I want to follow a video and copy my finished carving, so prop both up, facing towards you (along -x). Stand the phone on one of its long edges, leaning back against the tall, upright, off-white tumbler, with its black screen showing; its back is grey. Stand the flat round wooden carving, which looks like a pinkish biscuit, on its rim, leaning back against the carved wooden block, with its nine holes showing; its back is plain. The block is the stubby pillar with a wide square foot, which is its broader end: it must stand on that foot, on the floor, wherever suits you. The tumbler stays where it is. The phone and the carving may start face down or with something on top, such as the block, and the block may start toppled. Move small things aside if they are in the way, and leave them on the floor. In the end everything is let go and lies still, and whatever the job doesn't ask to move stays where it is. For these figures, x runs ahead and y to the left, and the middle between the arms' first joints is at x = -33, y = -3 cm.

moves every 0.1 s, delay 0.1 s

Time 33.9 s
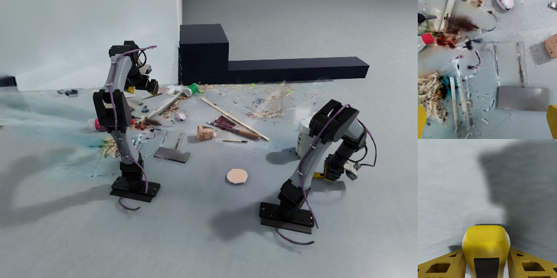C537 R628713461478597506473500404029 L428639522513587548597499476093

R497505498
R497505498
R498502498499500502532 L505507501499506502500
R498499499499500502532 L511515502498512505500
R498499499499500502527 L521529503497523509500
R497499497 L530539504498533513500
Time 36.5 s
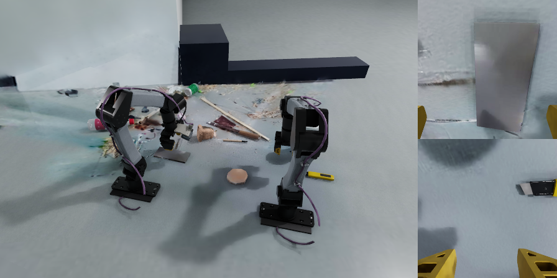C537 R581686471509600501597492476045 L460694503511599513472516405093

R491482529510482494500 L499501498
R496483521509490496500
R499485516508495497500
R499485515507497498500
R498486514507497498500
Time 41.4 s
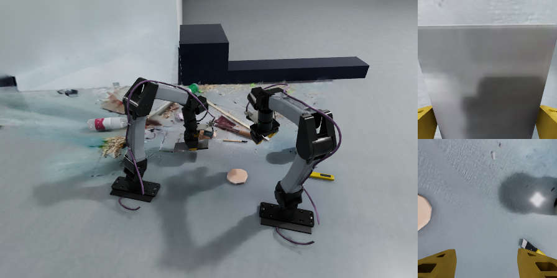C537 R556671477512594531584474548045 L487699501517597486499486401073

R471484477506455483500 L582471464459455497490
R473488475507455483500 L580470459456457501490
R475491474508456482500 L576470455454459505490
R478497472510456482500 L568471451453463509490
R480503471510457481500 L563469449452466512490
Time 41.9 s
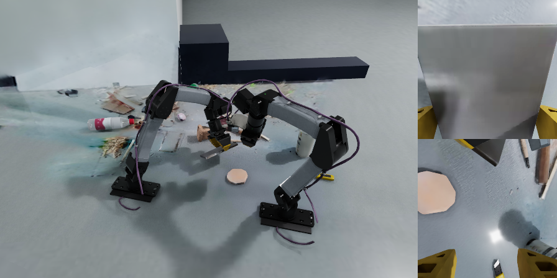C537 R541662467501588548539456581045 L518695489532585459541448425073

R481508472512457481500 L549471457458472512490
R479508474514457483500 L537472464464477511490
R479511477515458485500 L521475477474484508490
R479512480516460487500 L512477488482490504490
R482517495513471490500 L507479494487494501490
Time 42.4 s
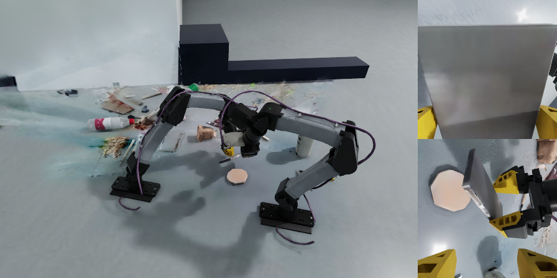C537 R532663453485581556483442580045 L534691476536571440565434461073

R484522508511481493500 L505482496490496499490
R488518512507490495500 L504484497491497499490
R491512511505494497500 L505484497492498498490
R494505508504497499500 L504486498493498498490
R496506507503498499500 L503490498495499498490
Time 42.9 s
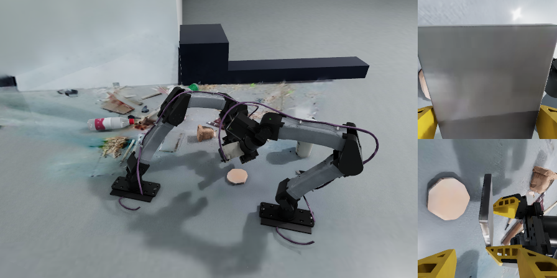C537 R527667452477578559463437568045 L535689475537568437567433467073

R498508505 L501495499496499499490
R499508505 L500497500
R500507503 L500499501
R500504503 L500500502
R499502502 L500501502
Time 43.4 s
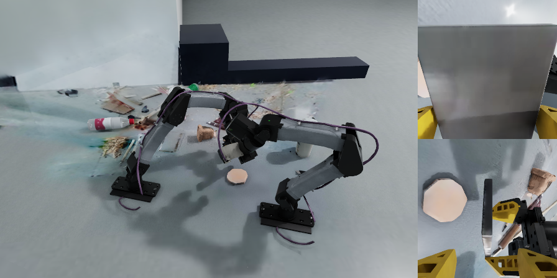C537 R527668453477577560461436567045 L536686474538565434566431471074

L500501502
L500501502
L500501502
L500501502
L500501502
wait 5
R498508506
R496515513498500500500
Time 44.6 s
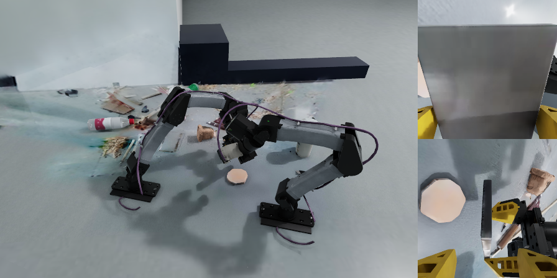C537 R526669454477576560461436566045 L536686474539564434566431471074

R492521519497500501500
R487521520497498504500
R482517515498496505500
R481513512499495506500
R483506506499494506500
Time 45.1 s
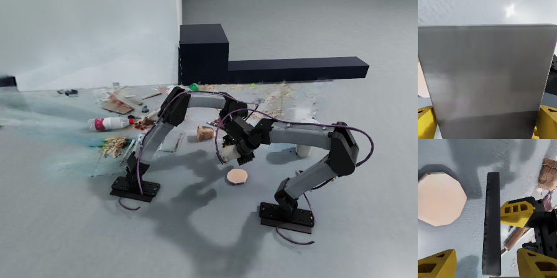C537 R528677461483578560462439570045 L536686474539564434566431471074

R487501503499495505500
R489498500499496504500
R491498498499497504500
R492498498499497503500
R492498498499497503500
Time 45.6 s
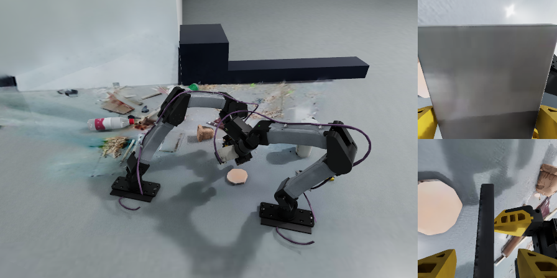C537 R525679463480578559462438569045 L536686474539564434566431471074

R494499498499497503500
R495499498499498502500
R497499499
hold
hold
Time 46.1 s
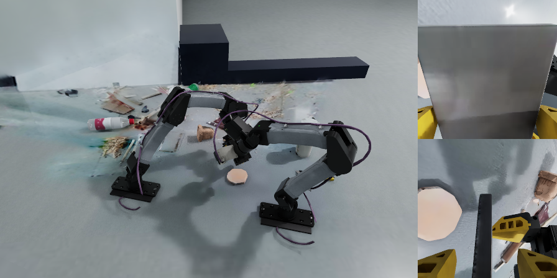C537 R523679462477578558462438569045 L536686474539564434566431471074

hold
hold
R500499500500500500460
R500499500500500500460
R500499500500500500476
